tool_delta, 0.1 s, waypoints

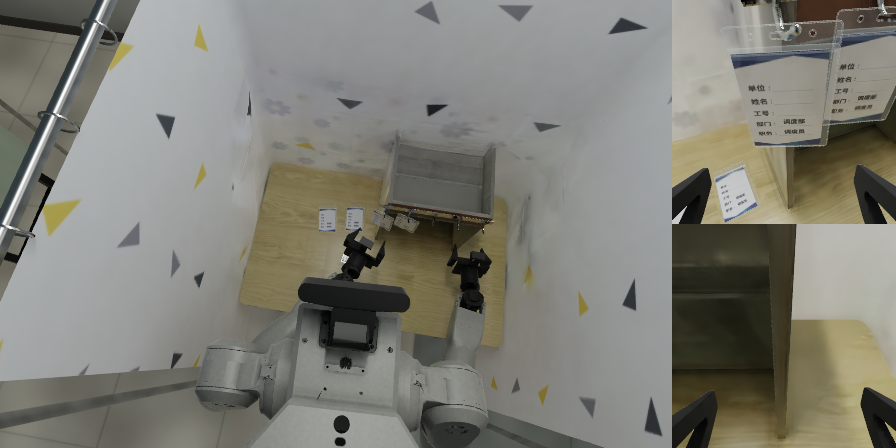R 491 1376 365, 17 34 93, 98 -1 -17, 89. L 135 1274 380, 48 29 83, 86 3 -51, 89. Camera 1564, 1 95 32, 100 -1 0

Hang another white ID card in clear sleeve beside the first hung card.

R486499474501499501501 L499500500501500500501
